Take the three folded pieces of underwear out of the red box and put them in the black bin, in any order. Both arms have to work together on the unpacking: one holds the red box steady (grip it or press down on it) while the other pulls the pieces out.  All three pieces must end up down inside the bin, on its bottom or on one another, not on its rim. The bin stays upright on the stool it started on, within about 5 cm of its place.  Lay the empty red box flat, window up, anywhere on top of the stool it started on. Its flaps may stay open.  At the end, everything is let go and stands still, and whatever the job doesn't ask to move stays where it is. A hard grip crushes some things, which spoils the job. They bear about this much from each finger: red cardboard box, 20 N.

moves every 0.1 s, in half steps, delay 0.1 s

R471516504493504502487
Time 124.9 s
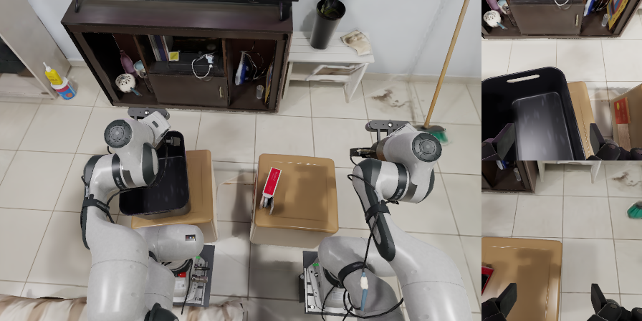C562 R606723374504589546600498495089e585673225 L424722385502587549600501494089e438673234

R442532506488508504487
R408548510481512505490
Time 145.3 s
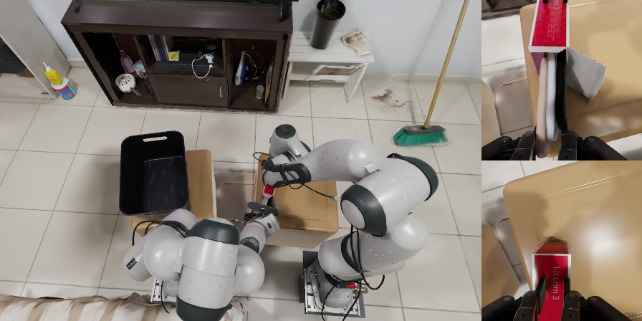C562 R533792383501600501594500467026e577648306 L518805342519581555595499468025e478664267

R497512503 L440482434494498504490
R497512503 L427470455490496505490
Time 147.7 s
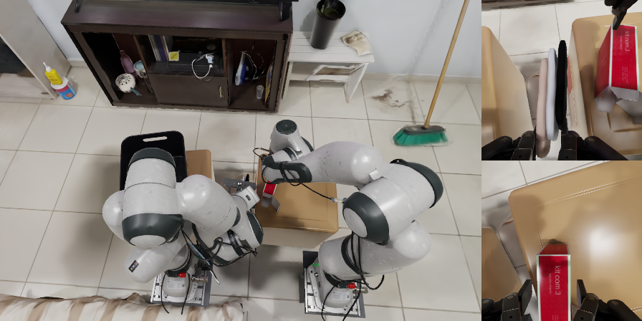C562 R533786385501600502594500465067e577647301 L494785353509588546598500481025e446646304

R495476490495496502508 L501498498
R497478492
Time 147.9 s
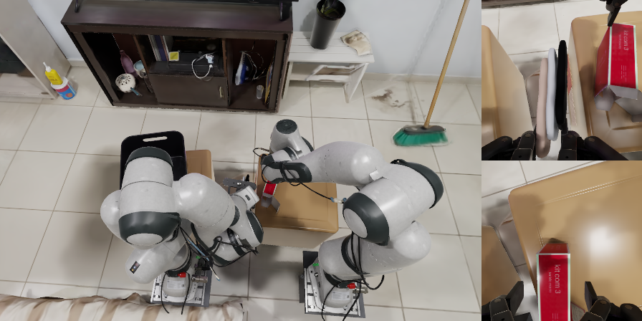C562 R533785385501600501594500465076e577647301 L495784353510588546598499481025e445646305

R498484495 L496502499
R499492497 L494504498
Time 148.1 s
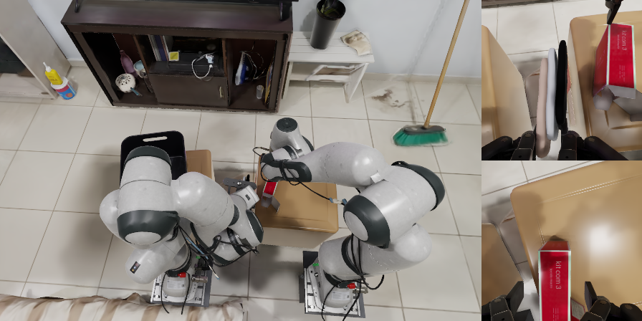C562 R532784384500600500594500466076e577647299 L495784353510588546598499481025e445646305

L494504500
R500504500 L496504500
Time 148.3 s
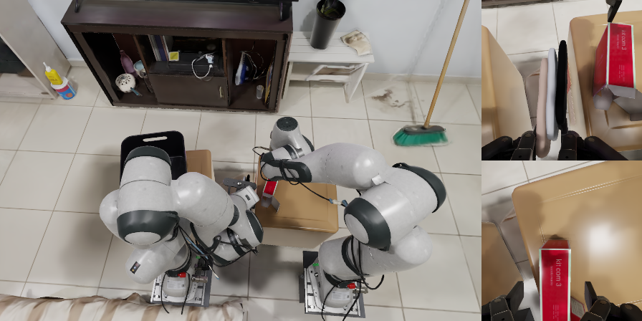C562 R532782384500600500594500467076e577647298 L495784353510588546598499480024e444646305

R500506500 L497504501
R500506500
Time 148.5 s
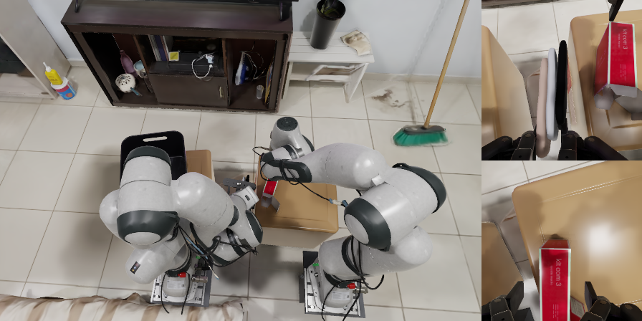C562 R532782384500600500594500467076e577647298 L494784353510588546598499480024e444646305

R500506500
R500506500
R500506500
R500506500
R500504500
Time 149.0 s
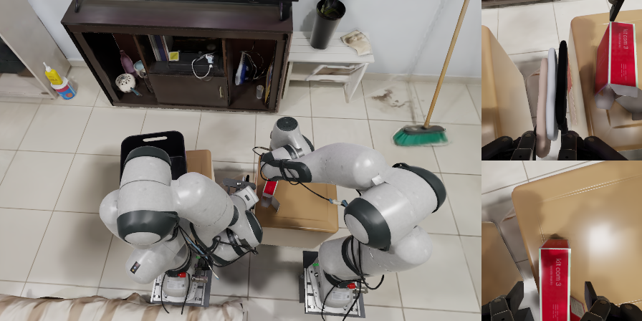C562 R532783384500600500594500467076e577647298 L494784353510588546598500480024e445646305

hold
hold
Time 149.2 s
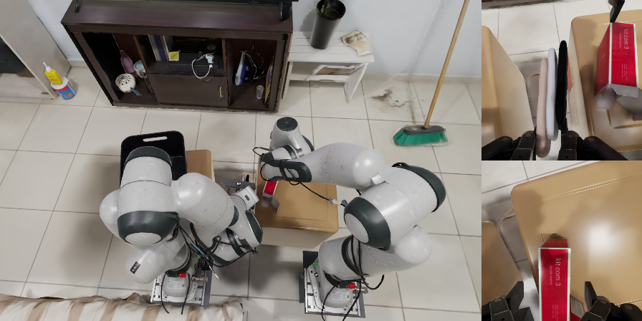C562 R532783383500600499594500467076e577647299 L494784353509588546598500480024e445646305

hold
L503502499
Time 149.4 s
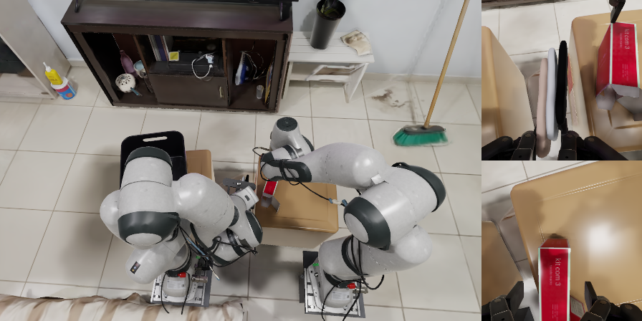C562 R532783383500600499594500467076e577647299 L494784353509588546598500480024e445646304

L504502500
L504500500
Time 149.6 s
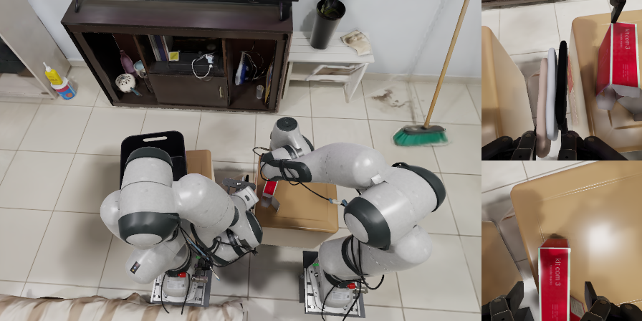C562 R532783383500600499594500467076e577647299 L494784353509588546598500481024e445646304

hold
hold
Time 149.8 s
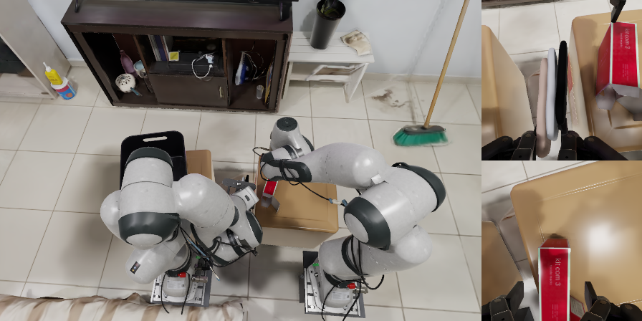C562 R532783383500600499594500467076e577647299 L494785353509588546598500481024e445646304

hold
R498520506 L487476523503498499490
R497540507 L471454547504496500490
R500560506 L451428571509494499490
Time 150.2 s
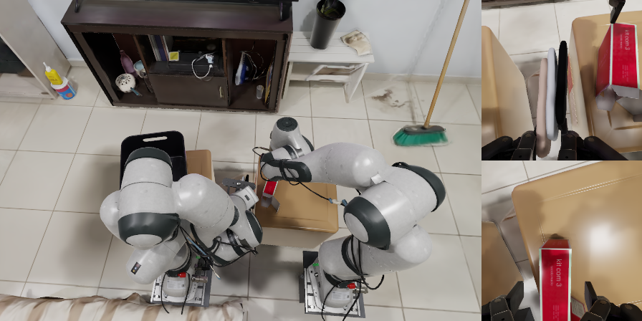C562 R532784384500600500594500467076e577647300 L493784354509588547598500481024e445646304

R502572505 L438408588509494499490
R505576504 L431386600512494496490e377496453
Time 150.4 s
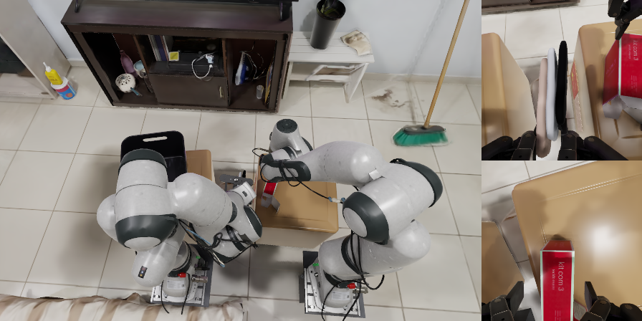C562 R531789384499600500594501467076e577648304 L489780360506587549599502484024e441646302

R503576503 L423372610513494494490e371500440
R503554503 L414368606516494493490
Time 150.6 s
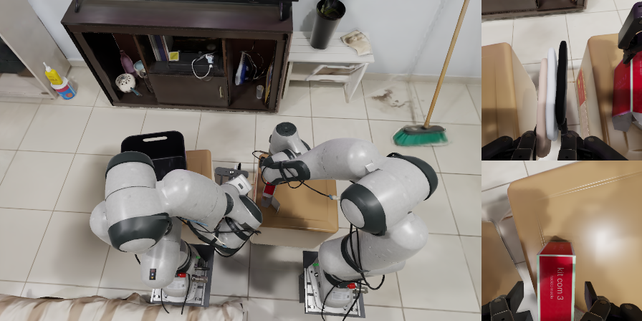C562 R532793384499600499594501467076e577649308 L485776365505586550599502486024e437645300

R504534501 L409372598518494492490
R503514503501502496479 L400388577516494493490
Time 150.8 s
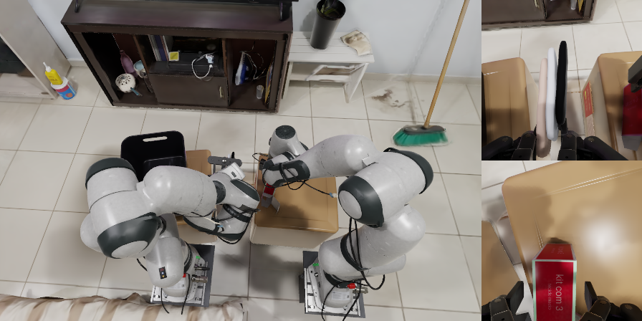C562 R532797384499600499594501467076e577650312 L478768374504584554599502489024e429645296

R502502505503502497479 L392406557513494494490
R502498505503502497483 L382422540508492497490
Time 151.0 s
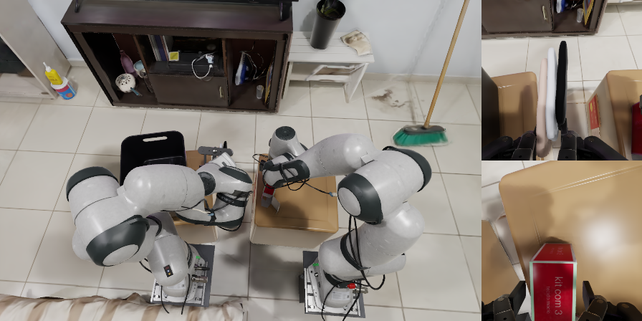C562 R532798384499600498594501467067e577650313 L471761381504582557600501491024e423646292

R502498505503500497493 L373436530503488497490e430524420
R513500501503480497500 L360448519501486496490
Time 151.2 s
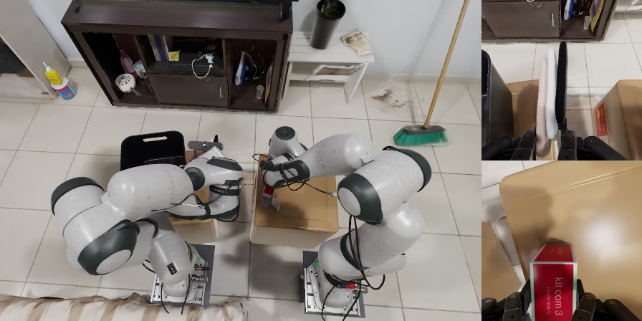C562 R532798384499600499594501467054e577650313 L459755385502581559600501496024e417648286

R523500496501460498500 L353456514499486497490
R532500495501444498500 L347468503499486497490e451532421
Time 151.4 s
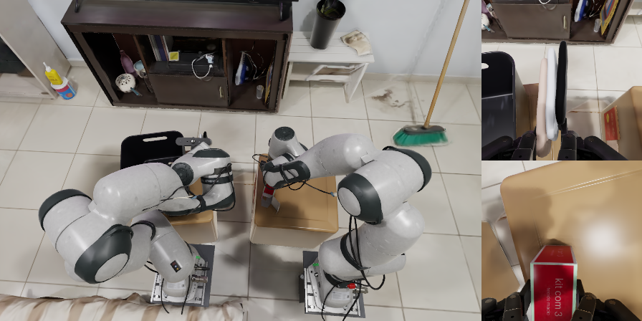C562 R532798384500600500596500473054e577650313 L448753386498581559600501501024e414649281

R539500494500436500500 L343474495500486496490
R543498493500432500500 L345484490500486496490
